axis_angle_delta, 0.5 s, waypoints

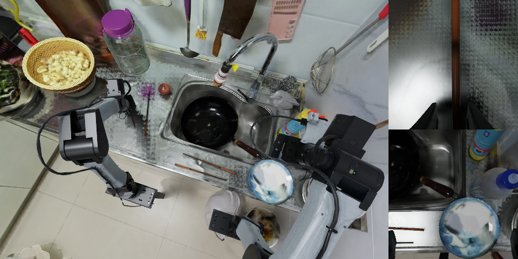R 273 -276 298, 45 -1 -89, 1 -100 1, 98. L 369 424 16, 37 33 -87, 67 -74 0, 27. Camera 48 -38 819, 35 11 -93, 30 -95 0

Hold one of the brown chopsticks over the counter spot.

right position: 0.0 0.0 0.0
left position: 0.0 0.0 -0.2; rotation: -0.39 0.92 0.02 0.3; gripper: 0.0
